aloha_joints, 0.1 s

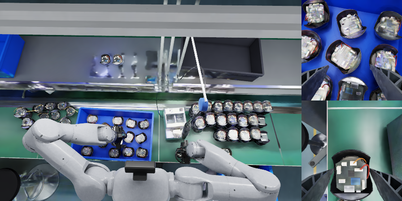R joints -71 8 24 -139 15 31 34, 155 -229 52, 1 23 -97, 100 -1 1, 64. L joints 143 45 -97 -132 -67 13 -1, 234 149 62, 6 -35 -93, -99 -16 -1, 78. Camera 71 -45 1254, 35 2 -94, 2 -100 -1
[2.496, 0.783, -1.689, -2.308, -1.177, 0.218, -0.022, 0.94, -1.233, 0.143, 0.416, -2.424, 0.261, 0.538, 0.588, 0.78]

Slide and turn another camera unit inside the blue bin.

[2.539, 0.793, -1.756, -2.324, -1.249, 0.250, 0.032, 0.95, -1.240, 0.068, 0.421, -2.428, 0.237, 0.603, 0.595, 0.61]
